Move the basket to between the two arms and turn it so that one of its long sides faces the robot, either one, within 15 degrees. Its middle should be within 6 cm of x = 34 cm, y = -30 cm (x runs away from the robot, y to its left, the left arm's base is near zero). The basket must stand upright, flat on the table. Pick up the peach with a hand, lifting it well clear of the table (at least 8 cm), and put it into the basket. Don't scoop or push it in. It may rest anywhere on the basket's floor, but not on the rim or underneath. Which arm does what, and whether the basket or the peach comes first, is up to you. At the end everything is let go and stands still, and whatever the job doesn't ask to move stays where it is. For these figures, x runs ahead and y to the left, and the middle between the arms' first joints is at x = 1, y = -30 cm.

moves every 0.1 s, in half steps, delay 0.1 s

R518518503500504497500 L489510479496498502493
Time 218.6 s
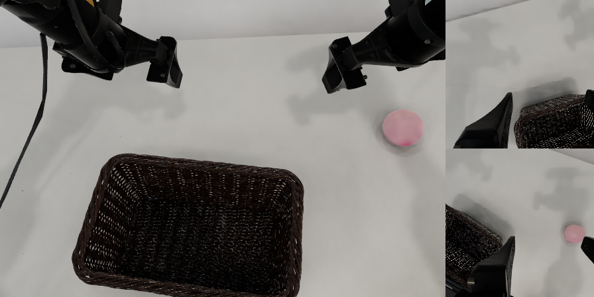C560 R538595330475593529591512540100 L467599335526592528593482469100

R536538509496508495500 L478522456492494501493
R552554514496512492500 L469528439489492502487
R561560519496512492500 L465522433489488502490
R555554520499510492500 L468516443492488501495
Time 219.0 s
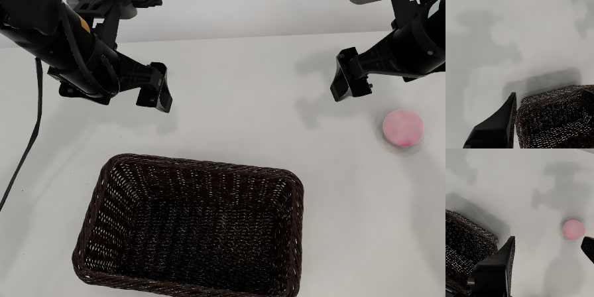C560 R544603331480594526593511534100 L463605326524595520594482472085

R555554520499510492500 L465516443492488501490
R560556520499510492500 L462520438492488501490
R558552519499510492500 L465518441492488501495
R558554519497510490500 L465520441492488501489
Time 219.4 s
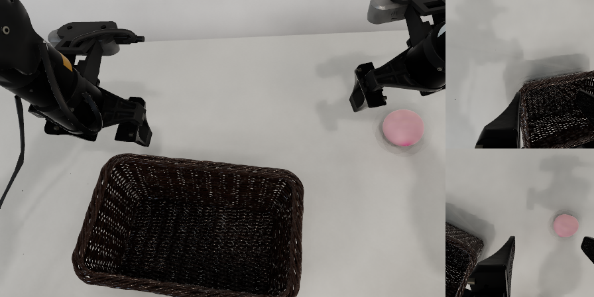C560 R553613333485596524596508528100 L458610315521597514596482479076

R554552518497510490500 L467518445492488501490
R550548517499508492500 L469518449493490502495
R540536513500506493500 L476512462496492502500
R533528513502504494500 L480508470497492500491
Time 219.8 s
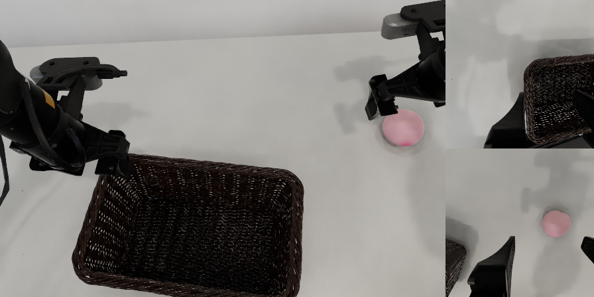C560 R561621335490597522597505522100 L453614305519598509597483484066

R527522511502504494500 L482504474498492499491
R526520509 L484504478498494499500
R522518507501502496500 L486502482
R520514507500502497500 L489502484500496500500
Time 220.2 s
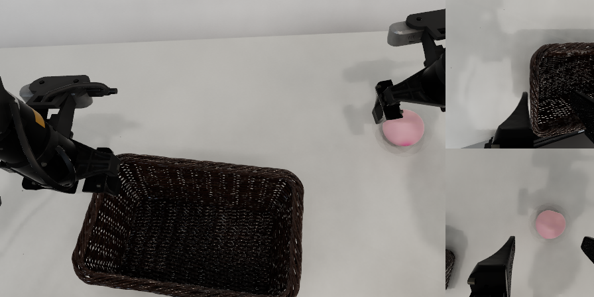C560 R565624336493597522598503520100 L450616301518598508598483487058

R517512508500502497500 L491500486500496500500
R517512508 L492500487498494499500
R517512508502502497500 L491500488
R516508509 L491500488
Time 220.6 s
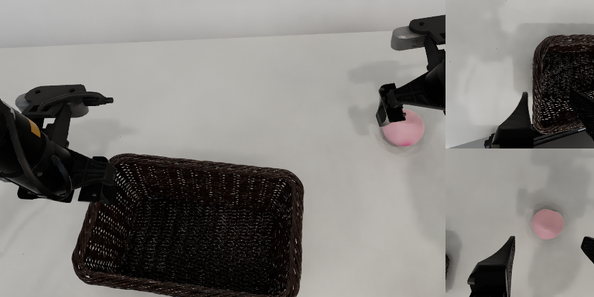C560 R567627336494598521598502518100 L449617299517598506598483488058

R511504506 L494498491
R508502503 L498494496
R506500502 L500494500
R506500502 L499494502
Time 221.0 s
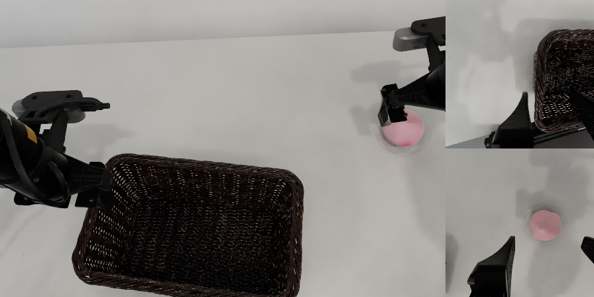C560 R567628337494597522598502518100 L449617298517598506598484488058

R505500504 L499494502
R505500504 L499494502
L500494500
L500496500
hold
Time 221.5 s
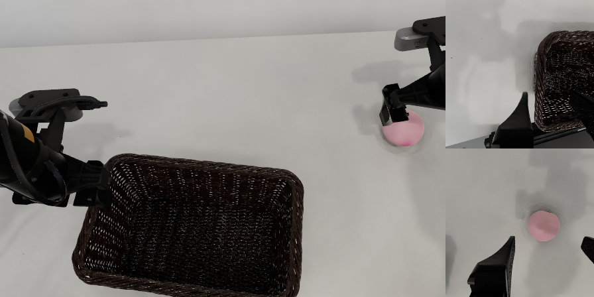C560 R568627337495597522598501518100 L448616298518598507598483489058

hold
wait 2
R500526507498500499494 L502522494499502502492
R500548513498500499494 L504542488499504502492
R500552513 L504546491500504500495
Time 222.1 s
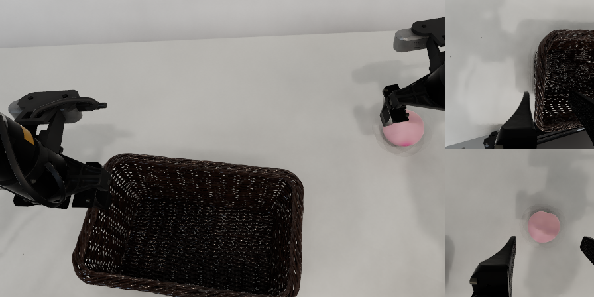C560 R568631338495597522598501518095 L448619297518598507598483489051

R500546513 L508546499
R500538513 L512542504
R499532512 L511540506
R498526509 L509534504
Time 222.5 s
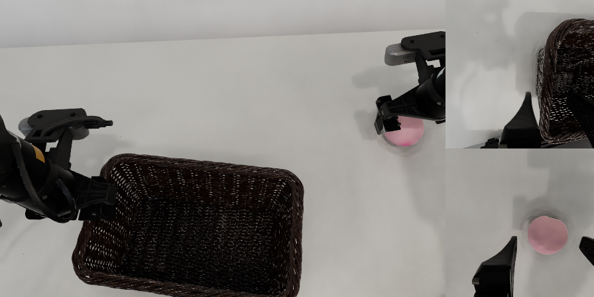C560 R569638340496598521598500519095 L449625296518598507598483490050

R500522507 L509528504
R500518507 L509526504
R499516504 L508524503
R499516504 L509524502
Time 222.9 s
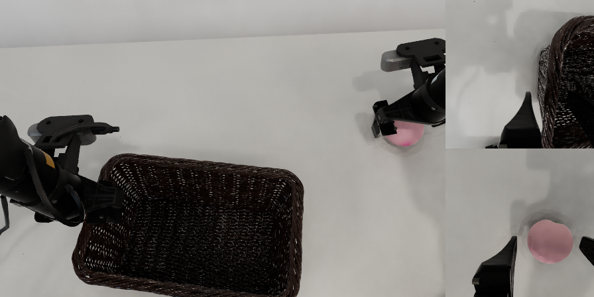C560 R569642340496598522598500519095 L449628297518598507598483490050

R499516504 L507524500
R498512503 L507520500
R498506503500502503460 L504514501499504502460
R496502502500502503460 L504510501499504502460
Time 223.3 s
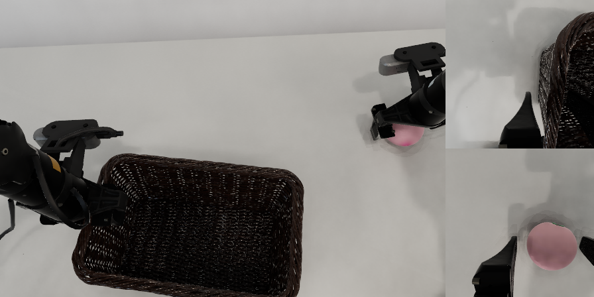C560 R569644341496598522598499520079 L450631297518598507598483490035

R497500500500502503460 L504508501499504502465
R496498502500504503460 L504508501499504502483
R497498500500504503460 L503508500499504502487
R497498500502502501460 L503506500499504502487
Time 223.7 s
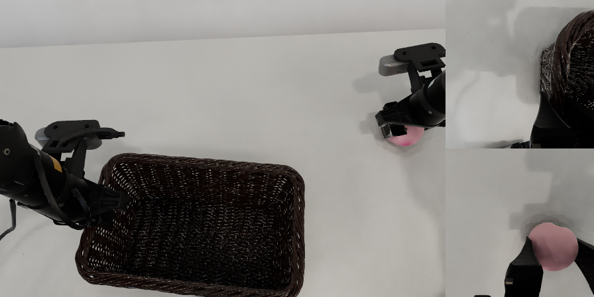C560 R569644341496598522598500519055 L450631297518598507598483489013

R497500500502502501460 L503506500499502502487
L503506500
L501506498
L500506497
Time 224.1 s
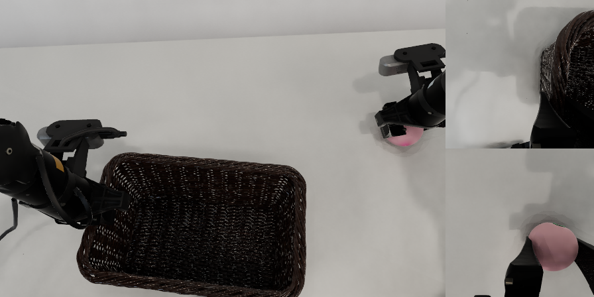C560 R569644341496597522598500519055 L450631297518598507598483488013

L500506497
L500506497
L500506497
L498506499
L500506497
R491470498 L502494501
R484440495 L502484504
R485442494 L502484504
R482430497503498500490 L505474514
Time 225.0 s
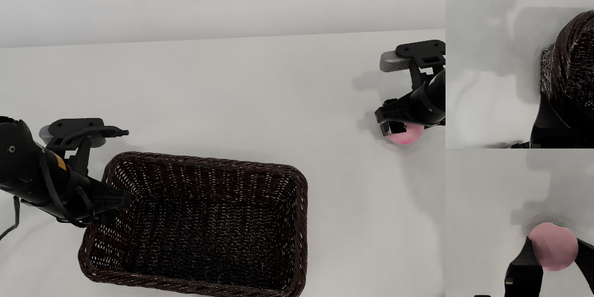C560 R567639340495597522599502517055 L451630298518598507598483488013

R481422498 L509464524500496500490
R478410496 L513456532
R484430498 L509464527504496498490
R482432494502498497490 L515470536504494498490
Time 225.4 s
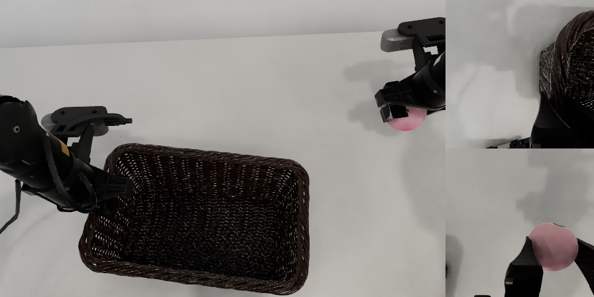C560 R564628340494597523599502517055 L452627301517598505598484489013

R474428491 L519476545502492497490
R468416489504498498490 L525476557502492497490
R478434493 L519478545504492498490
R467442490 L521480546504492498490
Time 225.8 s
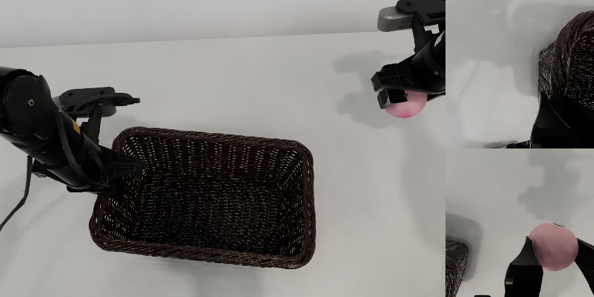C560 R559617339494597525599502517055 L455626308516598505598484491013

R454448485502498497490 L521482549504492498490
R439442481 L525482559504492498490
R456454485 L518482546504494498490
R452466484504500498490 L519484545504494498490
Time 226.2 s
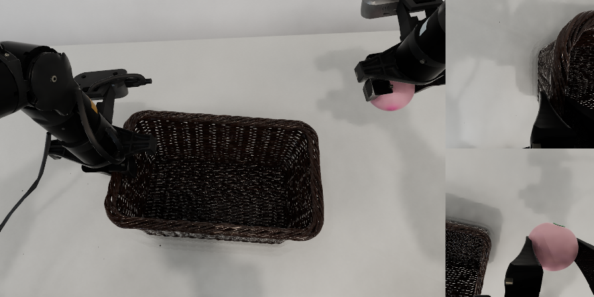C560 R550611336494597525598502518055 L458626315516599506599484494013

R440476480 L519486547504492498490
R427478477505500496490 L523486555504492498490
R446480485 L517486543504492498490
R448482486507500498490 L512494537504494498490
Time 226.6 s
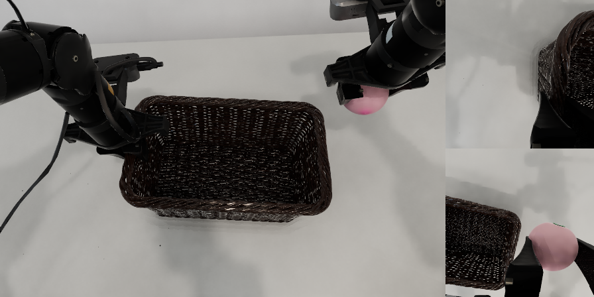C560 R539609332494596526598501518055 L462627322516598507599484497013

R440486482506500499490 L510504533501494498490
R427486480506500499490 L512512537501494498490
R445486486 L509510527501494498490
R446496489 L504510518501494498490
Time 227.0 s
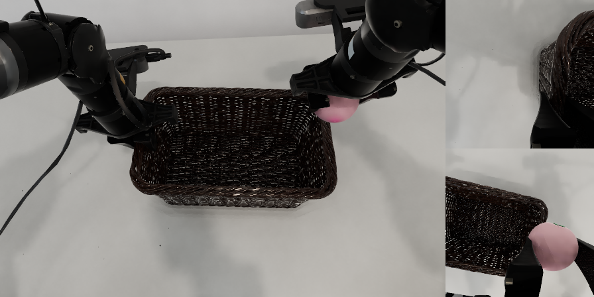C560 R528608329493596529598502518055 L464629327516598507599484498013

R438508486504500495490 L503510512501494498490
R426516484504500495490 L502512511
R447512490 L500508510
R453526499501500496490 L498504506
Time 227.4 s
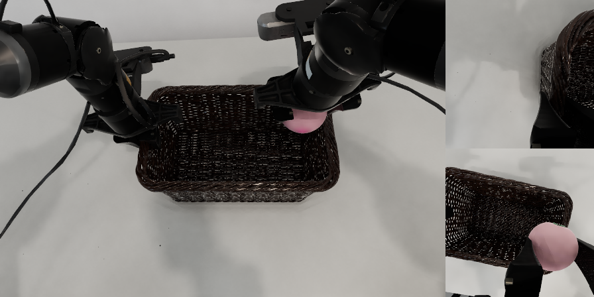C560 R518610325494596529598501517055 L464631328517598508599483498013

R452542504498500496490 L498502506
R445556506497498498490 L498502506
R458540506 L498502506
R470546513498498499490 L498502506
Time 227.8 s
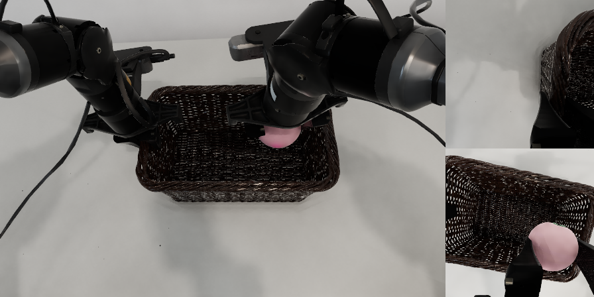C560 R511618325496597526598500517055 L464631328517598508599483498013

R477558517497500498490 L498502506
R475574519495498496490 L498502506
R481556515 L498502506
R481556515497498500490 L498502506
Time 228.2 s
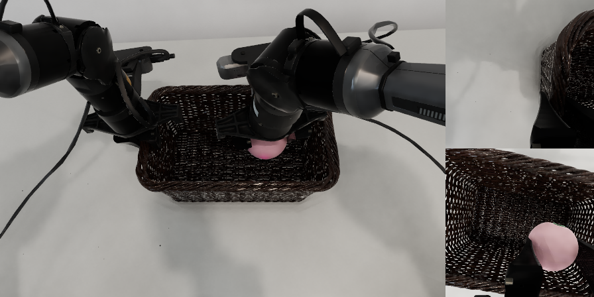C560 R508629326498597522598498517055 L464631328517598508599483498013

R480562517497500500490 L498502506
R481562518496500499490 L498502506
R484552515 L498502506
R485542514497500500490 L498502506
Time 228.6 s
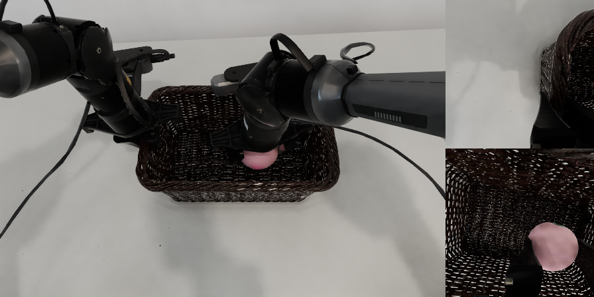C560 R506638327498598520598498518055 L464631328517598508599483498013

R489524512499498502531 L498502506502496501533
R493510510499498502531 L498502506502496501533
R497500508502500501524 L498500506502496501525
R497498508502500501505 L498494503503498500506
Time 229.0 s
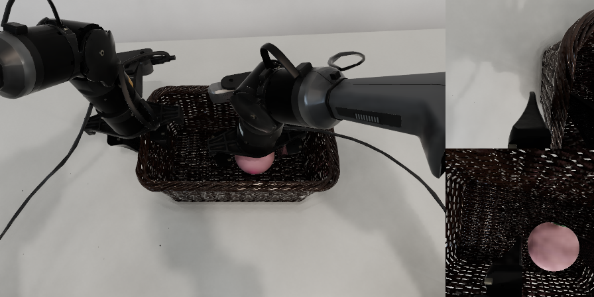C560 R505642328498598518598499518084 L465632328516598507599483501044

R497498508 L498492503
R498498506 L499492502
R498500506 L499494502
R501472498 L496476499
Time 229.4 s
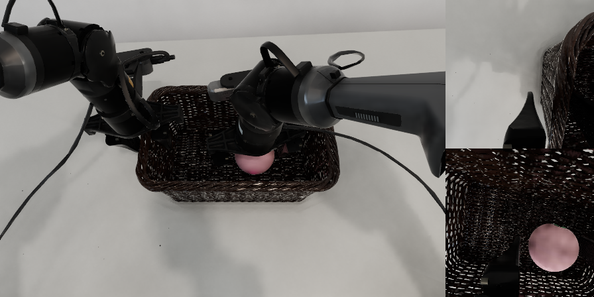C560 R504642328497598519598499518084 L465632328516598508599484501045

R503444490 L492456497
R507406480 L485432494
R506378472 L477416490
R505372471 L466420489
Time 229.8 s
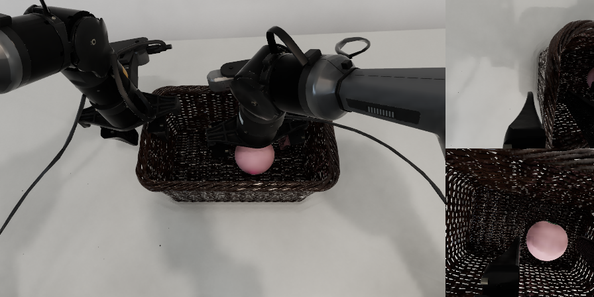C560 R505631328497598520599499516084 L464623328517598510599483500045

R504378468 L457428490
R505420474 L468456493
R505458481 L482476494
R502484487 L491490496
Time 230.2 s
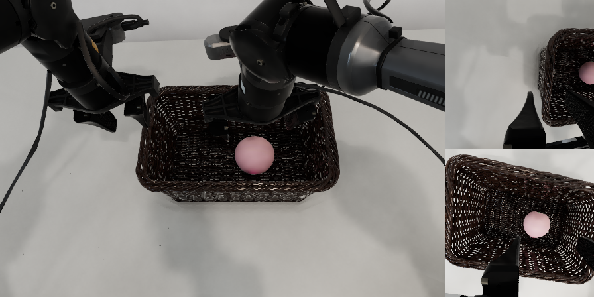C560 R505617325497598520599499516084 L459615327517598509599483501045

R501490488 L495494496
R500490490 L497494498
R499492492 L496494499
R498494496 L496494499
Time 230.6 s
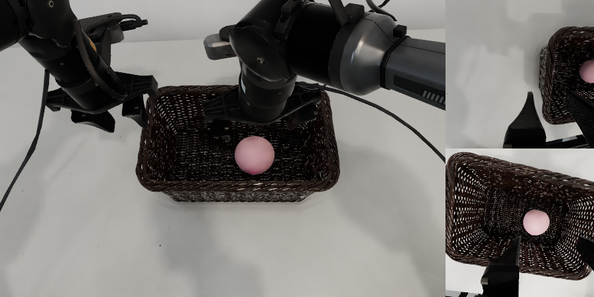C560 R506616324498598519599499517084 L459615327517598509599483501045

R500496497 L497496500
hold
hold
hold
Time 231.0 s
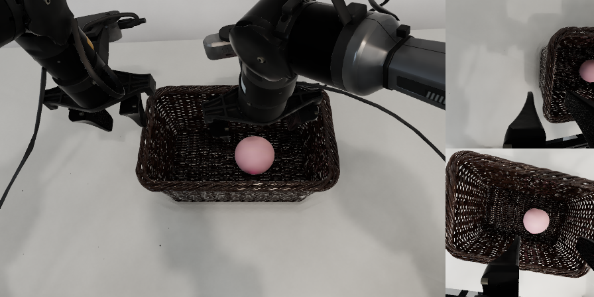C560 R505615324498598519599499517084 L458614327517598509599483501045

hold
hold
hold
hold
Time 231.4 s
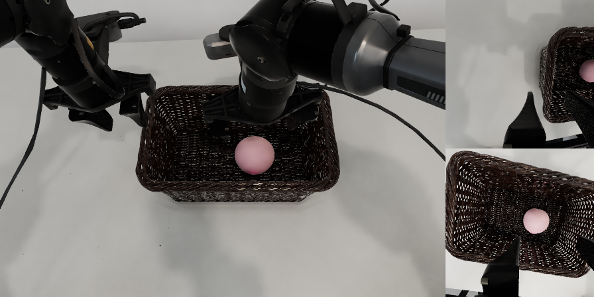C560 R505615324498598519599499517084 L458614327517598509599483501045

hold
hold
hold
hold
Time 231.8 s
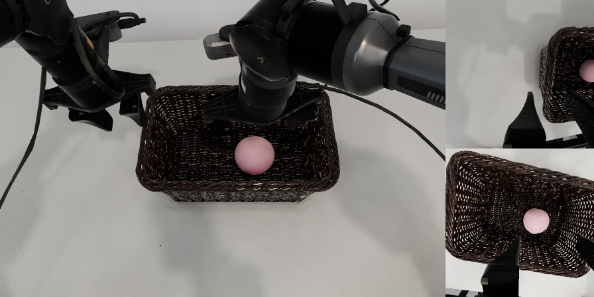C560 R505615324498598519599499517084 L458614327517598509599483501045

hold
hold
hold
hold
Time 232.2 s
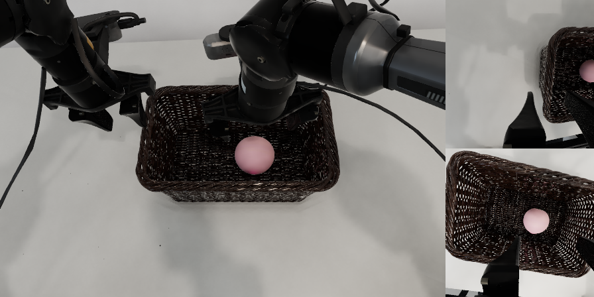C560 R505615324498598519599499517084 L458614327517598509599483501045

done
